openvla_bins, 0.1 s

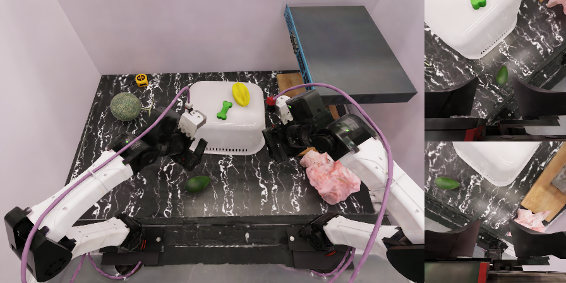R 201 19 705, -28 2 96, 84 -47 26, 72. L -71 29 750, 51 -6 86, 71 59 -38, 83. Camera 852, -2 -50 -86

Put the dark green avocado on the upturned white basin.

128 128 128 128 128 128 216 125 144 135 131 135 134 246
